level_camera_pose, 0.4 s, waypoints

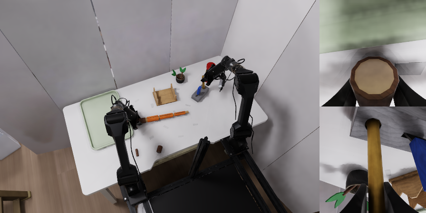R 276 1174 936, -46 87 16, -32 1 -95, 15. L -133 1274 689, 45 89 9, -22 1 98, 34. Camera 1292, 0 85 53, 100 1 0
R569793484454587516468501405015 L467818422545589509478501598034

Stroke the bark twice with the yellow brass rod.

R571795483447583518468501405000 L467818422545589508480501598023
